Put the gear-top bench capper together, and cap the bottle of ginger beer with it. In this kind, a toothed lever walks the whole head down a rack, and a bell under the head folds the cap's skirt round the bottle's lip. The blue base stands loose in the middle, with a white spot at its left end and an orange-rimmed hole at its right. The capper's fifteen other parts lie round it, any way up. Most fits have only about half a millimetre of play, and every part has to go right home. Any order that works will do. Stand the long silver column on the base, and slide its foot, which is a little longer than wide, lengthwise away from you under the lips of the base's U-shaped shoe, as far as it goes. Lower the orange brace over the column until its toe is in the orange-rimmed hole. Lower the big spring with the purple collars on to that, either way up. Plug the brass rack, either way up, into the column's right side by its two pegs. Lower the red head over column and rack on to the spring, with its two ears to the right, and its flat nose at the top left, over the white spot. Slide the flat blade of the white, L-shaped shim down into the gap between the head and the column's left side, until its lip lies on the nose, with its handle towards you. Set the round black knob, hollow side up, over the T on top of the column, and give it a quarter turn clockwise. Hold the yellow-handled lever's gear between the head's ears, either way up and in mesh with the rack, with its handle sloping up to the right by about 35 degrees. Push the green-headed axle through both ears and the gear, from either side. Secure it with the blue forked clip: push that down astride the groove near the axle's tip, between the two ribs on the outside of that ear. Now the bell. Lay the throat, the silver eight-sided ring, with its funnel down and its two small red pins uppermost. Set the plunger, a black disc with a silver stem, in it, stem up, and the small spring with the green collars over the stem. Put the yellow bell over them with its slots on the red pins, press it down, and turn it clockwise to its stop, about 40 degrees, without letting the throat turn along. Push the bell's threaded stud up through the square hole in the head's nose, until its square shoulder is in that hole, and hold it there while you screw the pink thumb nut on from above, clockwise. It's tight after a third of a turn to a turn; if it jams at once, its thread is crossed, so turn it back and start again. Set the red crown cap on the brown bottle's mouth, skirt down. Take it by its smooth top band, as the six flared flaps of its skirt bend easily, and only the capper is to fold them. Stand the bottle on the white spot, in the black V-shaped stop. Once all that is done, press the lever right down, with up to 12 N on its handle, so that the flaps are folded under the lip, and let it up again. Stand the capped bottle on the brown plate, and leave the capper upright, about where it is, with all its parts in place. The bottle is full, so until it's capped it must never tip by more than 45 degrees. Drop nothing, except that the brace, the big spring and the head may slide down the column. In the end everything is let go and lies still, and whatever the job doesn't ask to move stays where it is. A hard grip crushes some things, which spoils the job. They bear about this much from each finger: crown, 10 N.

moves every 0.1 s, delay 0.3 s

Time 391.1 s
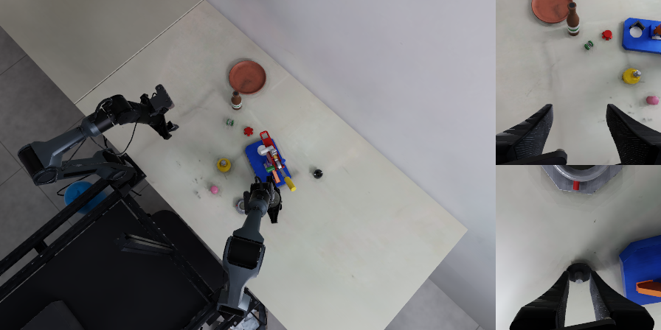C575 R527830307525597501493501600025 L438780368541588524552499414065

R500500500500500500492
R500500500500500500492
R500500500500500500492
R500495500
R500491499
R500478499
R500465500
R499470500
R499481502
R499490502
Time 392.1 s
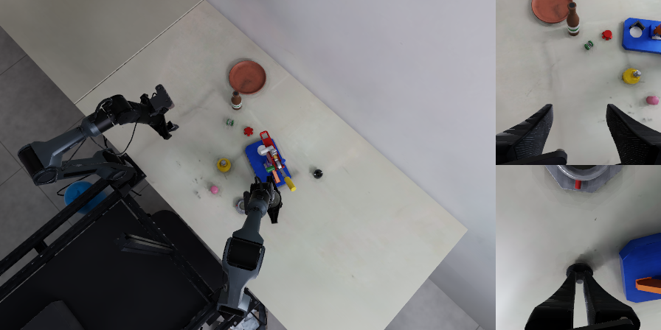C575 R527828306526597500493501600010 L438780368541588524552499414065

R499493503
R499493503
R499493503
R499494502
R500496502
